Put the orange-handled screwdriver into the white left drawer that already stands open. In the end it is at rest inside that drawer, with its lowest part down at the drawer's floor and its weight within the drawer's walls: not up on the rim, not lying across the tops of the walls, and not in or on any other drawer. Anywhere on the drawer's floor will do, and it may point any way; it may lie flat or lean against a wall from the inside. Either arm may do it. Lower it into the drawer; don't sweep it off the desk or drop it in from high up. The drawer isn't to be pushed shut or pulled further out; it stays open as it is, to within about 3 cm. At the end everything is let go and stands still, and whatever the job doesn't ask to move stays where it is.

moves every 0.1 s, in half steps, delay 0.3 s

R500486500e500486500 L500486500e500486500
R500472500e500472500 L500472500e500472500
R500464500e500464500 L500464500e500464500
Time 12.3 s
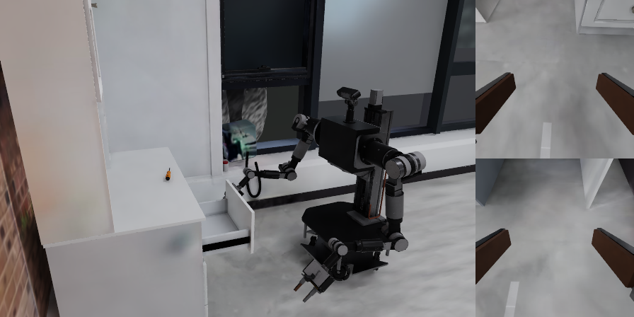C520 R475794811432568472463501593075e602756867 L577803599431566471462500593075e710758647 E500528

R500464500e500464500 L500464500e500464500
R500466500e500466500 L500466500e500466500
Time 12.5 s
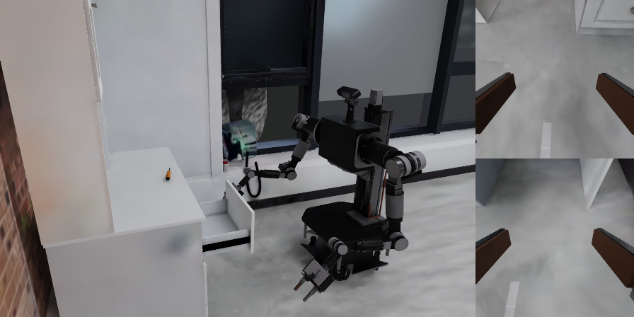C520 R475791811432568472463501593075e602753867 L577800599431566471462500593075e710755647 E500528

R500466500e500466500 L500466500e500466500
R500464500e500464500 L500464500e500464500
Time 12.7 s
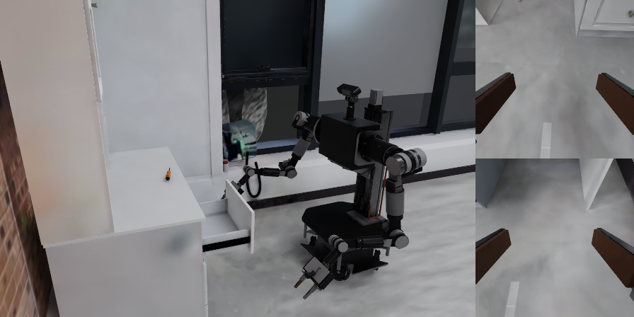C520 R475787811432568472463501593075e602750867 L577796599431566471462500593075e710752647 E500528

R500464500e500464500 L500464500e500464500
R500466500e500466500 L500466500e500466500
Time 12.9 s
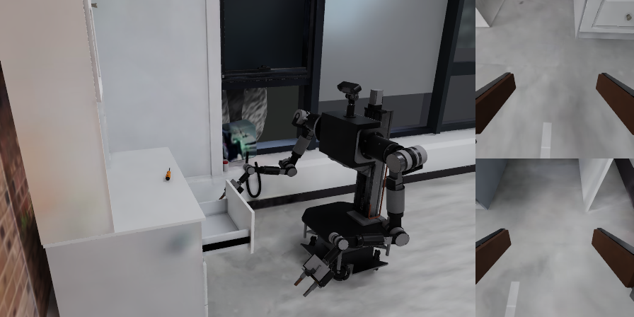C520 R475785811432568472463501593075e602747867 L577794599431566471462500593075e710749647 E500528

R500466500e500466500 L500466500e500466500
R500464500e500466500 L500464500e500466500
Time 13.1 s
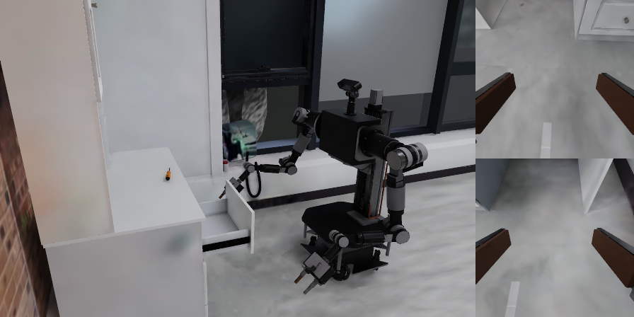C520 R475781811432568472463501593075e602743867 L577790599431566471462500593075e710746647 E500528

R500464500e500464500 L500464500e500464500
R500466500e500464500 L500466500e500464500
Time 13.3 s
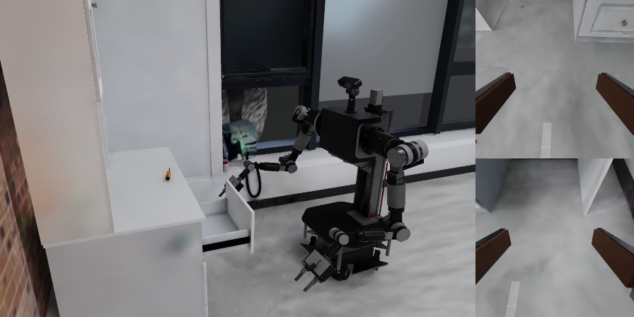C520 R475777811432568472463501593075e602739867 L577786599431566471462500593075e710742647 E500528

R500466500e500466500 L500466500e500466500
R500466500e500466500 L500466500e500466500
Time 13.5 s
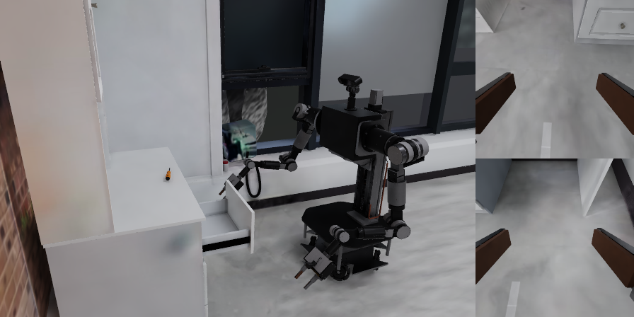C520 R475773811432568472463501593075e602736867 L577782599431566471462500593075e710738647 E500528

R501464498e500464500 L500464500e500464500
R501464498e500464500 L500464500e500464500
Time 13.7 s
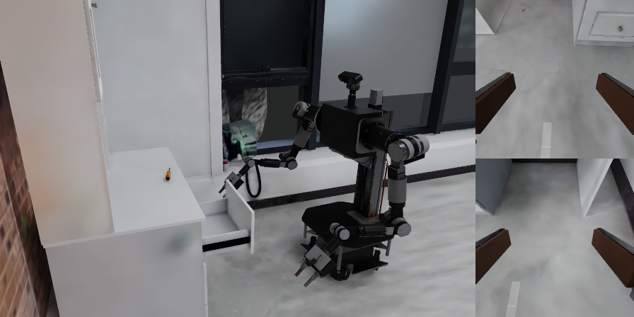C520 R475770811432568472463501593075e602732867 L577779599431566471462500593075e710734647 E500528

R500466500e500466500 L500466500e500466500
R500466500e500466500 L500466500e500466500
